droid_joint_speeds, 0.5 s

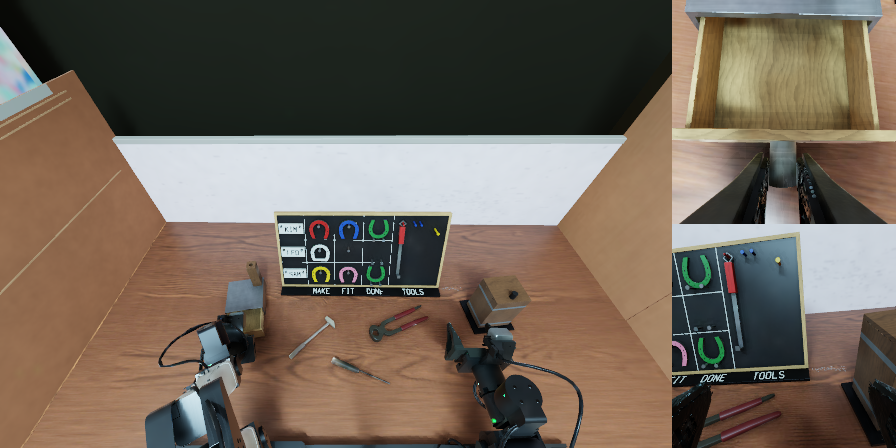R joints 4 2 0 -3 0 6, 244 -239 188, 100 5 -9, 4 -99 -10, 94. L joints 28 78 19 6 12 15, 265 358 37, 62 11 -78, 17 -99 0, 15. Camera -44 65 849, 69 3 -72, 2 -100 -2

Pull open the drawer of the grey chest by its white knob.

[0.00, 0.00, 0.00, 0.00, 0.00, 0.00, 0.00, 0.05, -0.13, -0.07, -0.07, 0.03, 0.04, 0.90]
